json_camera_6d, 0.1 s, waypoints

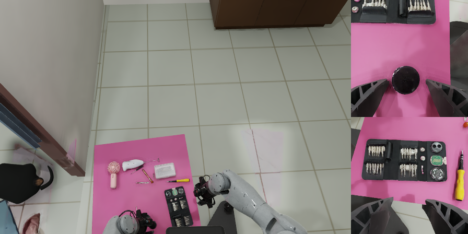R 113 404 1300, -41 51 75, -25 -86 44, 46. L -125 549 1306, 44 33 83, 25 85 -47, 52. Camera 1424, 2 -48 -88
{"right": {"position": [0.113, 0.404, 1.300], "rotation": [-0.875, 0.009, -0.483, -0.254, -0.859, 0.445], "gripper": 0.046}, "left": {"position": [-0.125, 0.549, 1.306], "rotation": [0.863, -0.412, -0.293, 0.247, 0.849, -0.468], "gripper": 0.052}}

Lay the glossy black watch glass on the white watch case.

{"right": {"position": [0.113, 0.403, 1.301], "rotation": [-0.875, 0.009, -0.483, -0.252, -0.862, 0.440], "gripper": 0.046}, "left": {"position": [-0.123, 0.549, 1.307], "rotation": [0.860, -0.413, -0.302, 0.247, 0.852, -0.461], "gripper": 0.053}}
